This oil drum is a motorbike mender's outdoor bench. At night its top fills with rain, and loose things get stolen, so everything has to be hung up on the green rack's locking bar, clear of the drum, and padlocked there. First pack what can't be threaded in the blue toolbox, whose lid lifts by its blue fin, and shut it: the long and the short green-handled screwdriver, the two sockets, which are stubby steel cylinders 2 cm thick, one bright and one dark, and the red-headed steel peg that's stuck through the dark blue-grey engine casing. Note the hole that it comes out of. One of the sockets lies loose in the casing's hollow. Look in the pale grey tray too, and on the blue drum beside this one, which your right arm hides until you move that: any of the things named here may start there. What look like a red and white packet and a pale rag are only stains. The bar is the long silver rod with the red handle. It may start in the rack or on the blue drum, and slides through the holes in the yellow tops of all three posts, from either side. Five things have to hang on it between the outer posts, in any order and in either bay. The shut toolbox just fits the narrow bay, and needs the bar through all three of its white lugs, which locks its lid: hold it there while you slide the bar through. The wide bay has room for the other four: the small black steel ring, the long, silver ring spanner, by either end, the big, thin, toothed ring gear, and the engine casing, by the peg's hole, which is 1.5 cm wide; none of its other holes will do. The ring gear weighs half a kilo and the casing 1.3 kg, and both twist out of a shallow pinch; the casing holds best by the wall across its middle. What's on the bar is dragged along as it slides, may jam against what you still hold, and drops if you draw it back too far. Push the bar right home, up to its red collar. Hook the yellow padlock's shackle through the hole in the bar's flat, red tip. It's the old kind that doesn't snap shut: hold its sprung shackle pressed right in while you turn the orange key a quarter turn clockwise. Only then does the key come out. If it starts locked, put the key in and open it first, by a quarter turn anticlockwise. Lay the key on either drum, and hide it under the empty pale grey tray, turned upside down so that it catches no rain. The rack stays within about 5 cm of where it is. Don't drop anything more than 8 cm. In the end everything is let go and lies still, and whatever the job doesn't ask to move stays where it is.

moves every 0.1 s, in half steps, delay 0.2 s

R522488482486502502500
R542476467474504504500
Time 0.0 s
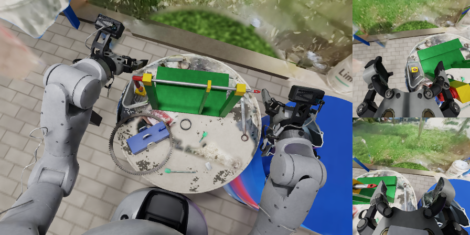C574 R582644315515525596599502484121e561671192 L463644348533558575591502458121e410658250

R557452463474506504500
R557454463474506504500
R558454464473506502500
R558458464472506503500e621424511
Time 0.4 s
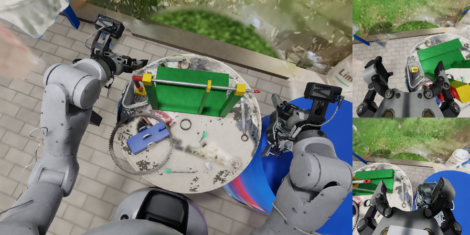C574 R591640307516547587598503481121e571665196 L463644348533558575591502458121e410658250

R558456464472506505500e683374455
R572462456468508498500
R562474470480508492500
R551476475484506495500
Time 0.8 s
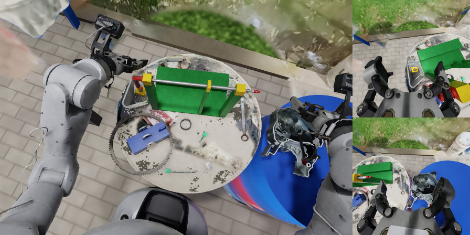C574 R599634300513565575597505478121e592648196 L463644348533558575591502458121e410658250

R532482475480504502500e558402471
R548472472482508497500
R534480483491504497500
R523486486491502499500
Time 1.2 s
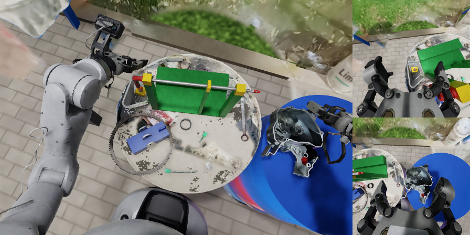C574 R607630295516574565597501475121e606630191 L463644348533558575591502458121e410658250

R519490488490502501500e518448486
R523486486492504501500
R522486489494504500500
R514490491494502500500
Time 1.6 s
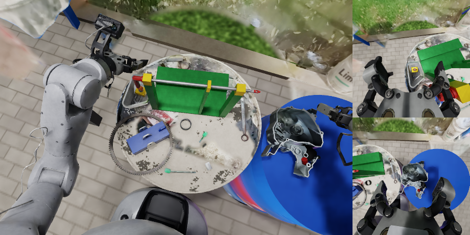C574 R611628292516578560596501473121e610620188 L463644348533558575591502458121e410658250

R516490491494502500500
R516490491494502500500
R516490491494502500500
R508492493
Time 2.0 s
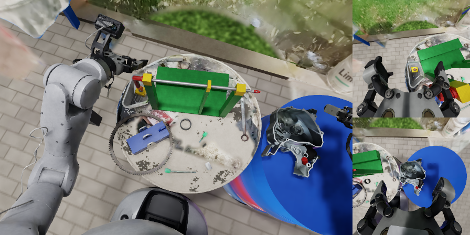C574 R613627291516581556596500473121e611615187 L463644348533558575591502458121e410658250

R505494496
hold
hold
hold
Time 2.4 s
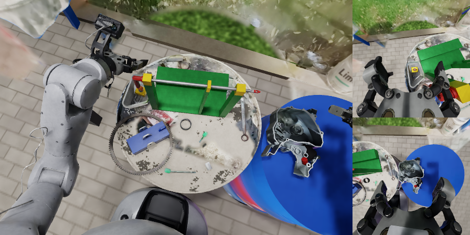C574 R614626290516582555596499472121e612612187 L463644348533558575591502458121e409658250

R499516492493490498460 L489500472494508506460
R499532484487482498460 L478500444490514514460
R501536479485482499460 L470494440490514514460e413464503
R503536478485482499460 L475498437490516514460e372434508
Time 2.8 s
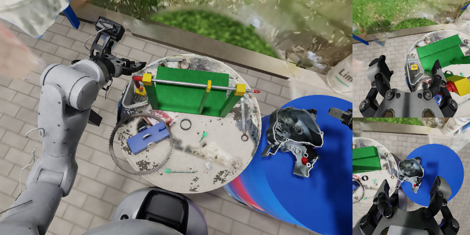C574 R613629288513584552598497479090e612612186 L461644342534563570588505453089e404655251

R503538478484480497460 L470504434490516520460
R503536478486482496474 L476504440491516518460
R501536479486480496489 L491510440490518516475e430440498
R501538477484478497500 L504520436490518516489e441442498
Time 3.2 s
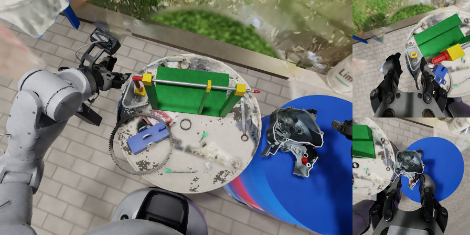C574 R613637284508589544600494494039e612610184 L457644328535572560581508442033e386645251

R501534479485482499500 L507520443492518515500
R502532480487484498500 L518522446491518511500
R502532480486482496500 L528528445491518511500e483472507
R501536479484480497500 L532532443491520511500e487472511
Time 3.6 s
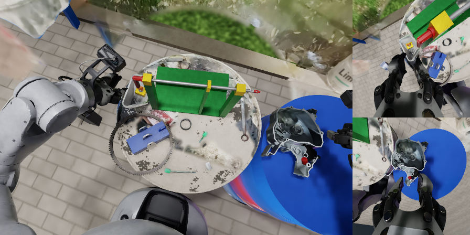C574 R613644280503593535599492510037e612608183 L459648316535579550572511432023e377637251

R502534480485480499500 L533532445493520511500
R502534480487480498500 L535532447493520511500
R502534480486480496500 L538532443492522509500e504482520
R500520487491490499500 L522518465496512506500
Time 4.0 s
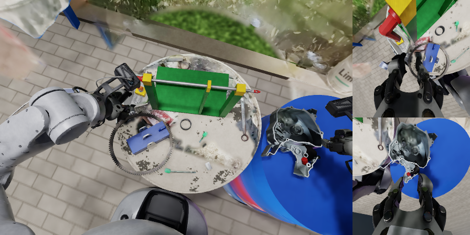C574 R613652275500597526596493526037e612606183 L466655305535585540561512422023e376633253

R500520487491490499500 L520522470494510508500
R499528484489482497500 L530534463490514509500e517488526
R500536481484480497500 L540542454489518510500e521484533
R498536482484480497500 L539548472487510511500
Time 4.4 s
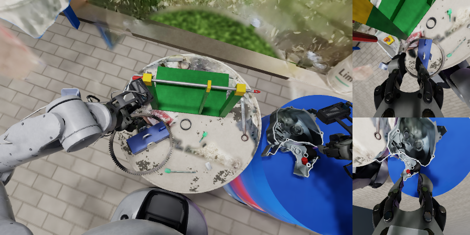C574 R613658272500598518593494537037e612605183 L471661296534588532552510415023e379631257

R498534482486480496500 L542554488483504512500
R498532482487480498500 L541552495483502512500e548490543
R499520490491488499500 L527532498490502508500
R500520494494494500500 L518528503495500504500
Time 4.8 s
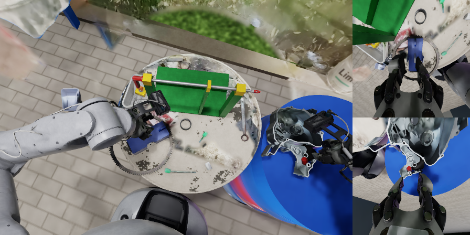C574 R612665267500600507586497551037e612603185 L479671292528594519547504412023e386631263

R501524496496492499500 L516530503495498504500
R500528494496492499500 L516530503495498504500e515480520
R498524494496494499500e500486506 L513524502495500504500e509470522
R499520496e498480507 L504518507
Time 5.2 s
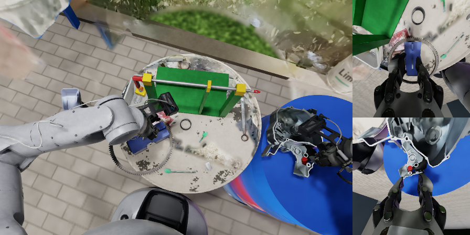C574 R613669266500600504583498555037e612603186 L483677292526595515548501412023e390630267

R501512497497496497500 L506516504499500503500
R500508500 L509514501496500501500e509480514
R498510501497496499500 L507512502e507472517
R499512498 L502510508499498504500
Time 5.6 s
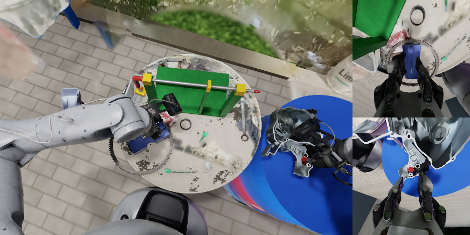C574 R612672265501600501582499557037e612601186 L485681292525596513547500412023e392627270

R499514498498496501500 L504514505
R499510498e499484504 L504508501
R499504498e499482504 Le499476509
R503496501 Le499476509
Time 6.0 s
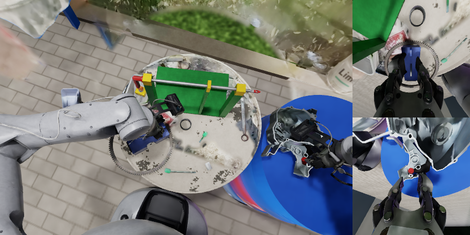C574 R612675265500600500581500559037e612601187 L485683294523597513548500412023e393624272

R499496504 L497498505
hold
hold
hold
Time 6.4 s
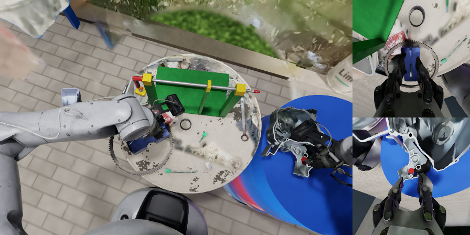C574 R612674265500600500581500559037e612599187 L486683293523597513548500412023e394622273

hold
R500518500 L503514503
R500530500 L506526504
R501534496 L507528502498502501500
R501520496 L504516501e504486507
R501518497 L504512501e502480508
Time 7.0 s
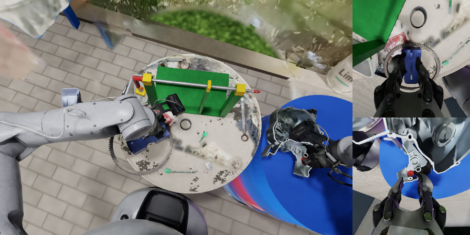C574 R612678265500600501580499559037e612600188 L486686294523597513548500412023e394622273

R500518500e498490507 L501512504
R499520498e499488509 L501514502
R502512499 L503512501
R502512499 L503514501
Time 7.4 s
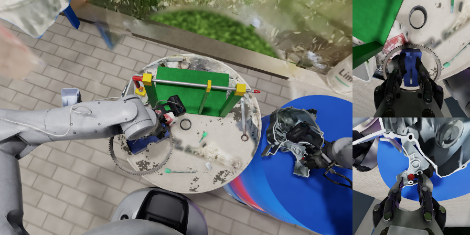C574 R612682265500600500580500559037e612599189 L487689295523597512548500412023e395621274

R502514499 L504514501e504490505
R501516497 L504512499e504488505
R499510498 L501504502
R499504498
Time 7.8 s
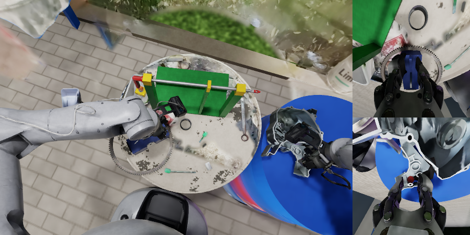C574 R612684265500600501580499559037e612599189 L488691295523597512548500412023e396620274

hold
hold
R500502500500502500464 L500502500500500500478
R500502500500502500464 L500502500500500500478
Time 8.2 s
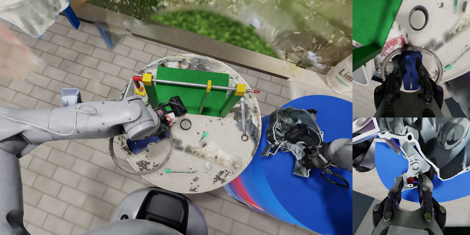C574 R612684265500600500580500559037e612599189 L488691295523597512548500412022e396620275

R500500500500500500478 L499500498500502500489
R500500500500500500483 L499500498500502500495
R500500500500500500483 L500500500500500500495
R500500500500500500483 L500500500500500500495
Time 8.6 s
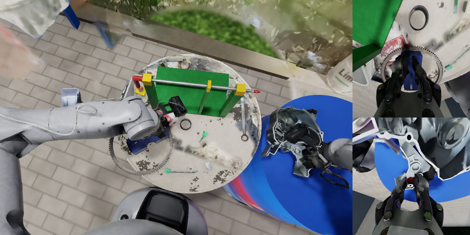C574 R612685265500600500581499559019e612599189 L488691295523597512547500412006e395620274

R494492506503500501490 L497480499508500485495
R488482514505500503490 L497458497516500472495
R484472522506500504490 L490450495519500467495
R485468524506500504490 L487450494519500467495
R483466526505500503490 L482452491517500467495
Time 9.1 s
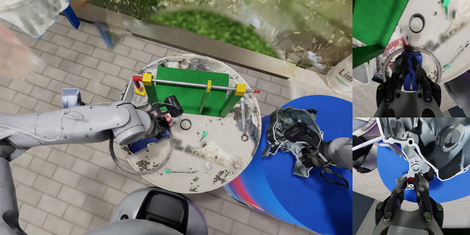C574 R610682267498600502581500559019e612599190 L488685295538590521547500412006e386618269

R483464526505500503490 L480452490517500467495
R482462529 L477456488517500469495
R483462531 L474458485517500469495
R481458531e491468524 L470460485517500469495
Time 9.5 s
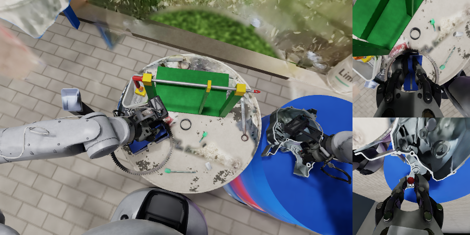C574 R607676272496600505581500559019e611596192 L485675293559574531547500412006e371614257

R481452527e490464522 L467462483517500469495
R490444522 L465468482517500469495
R493440517 L464472480517498469495
R497462511 L462474479515498470495
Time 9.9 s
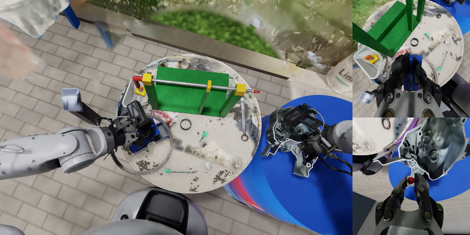C574 R603667276496600505581500559019e609592196 L479666290575552540547500412006e361606244

R498484507 L459476478515500470495
Re494478502 L457482476515500470495
Re492474502 L457488476515500470495
R504496501 L455492477515500470495
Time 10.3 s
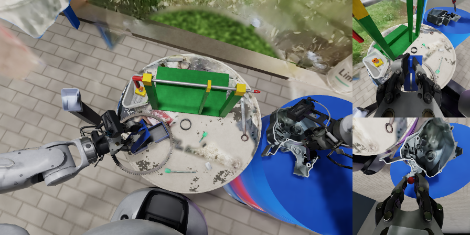C574 R602663278496600506581500558019e609589197 L472659286585526546547501412006e356599235

L454492475515500470495
L454496475514498470495
Re494482502 L456498474515500470495
Re493478504 L458502474515500470495
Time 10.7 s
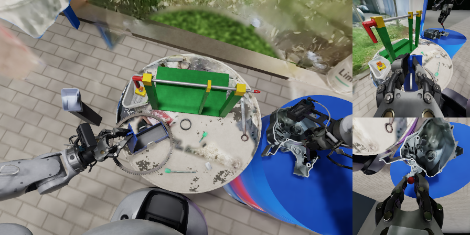C574 R603662278496600505581500559019e608586197 L463655282588499548548500412006e356599233

R503496501 L456506474515500470495
L476506485509500482495
L481508487508500485495
L474502485510500480495
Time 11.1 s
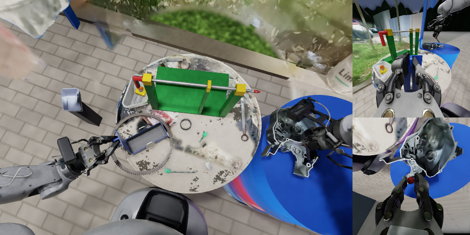C574 R603662278496600505581500559019e607584197 L455655278586477546548500412006e357605236

Re492480502 L474508483509500482495
Re492478502 L486506490505502490495
R504498499 L491506492504502492495
L489504491505500490495
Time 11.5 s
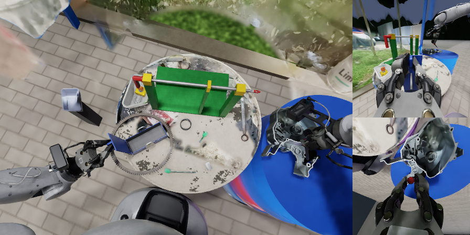C574 R603662278496600506581500559019e607582198 L451655275582464544548500412006e358611238

L489504491505500490495
L489506493505500490495
Re494486502 L489506493505500490495e503524491
Re492484502 L489504493503500491495e500526481
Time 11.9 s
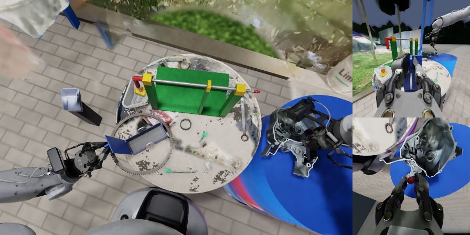C574 R603662278496600506581500559019e606581198 L448656274579456543548501412006e359615238

L489504493502500493495
L494504496
hold
hold
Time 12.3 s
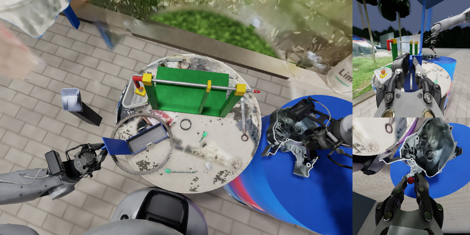C574 R603662278496600506581500558019e605579198 L447656273577451541548500412006e360618236

hold
R470504493501510502490
R441508488499520504490
R427510484497522505490
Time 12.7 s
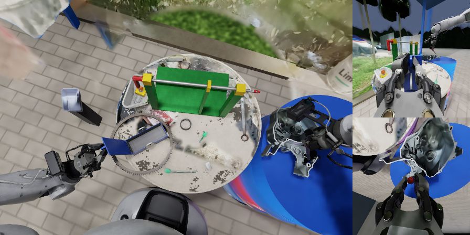C574 R601662278496600506583500556019e605579198 L446656273577451541548500412006e360619236

R459506490499512503490
R457506491501512502490
R442506489501520504490
R427510484499520504490
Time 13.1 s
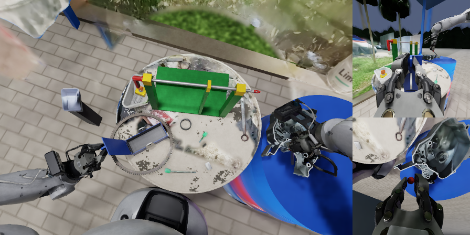C574 R590664275495600506590502544019e605578198 L447656273577451541548500412006e360619236

R457504491499512503490
R455504491499512503490
R442508489499522503490
R428510486499522504490
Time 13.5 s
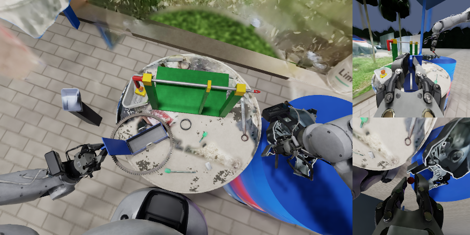C574 R579665273493600507595505531019e605578198 L447656273577451541547500412006e360619236

R456508489499510503490
R455506491499512503490
R439506493497522503490
R427506488495520504490
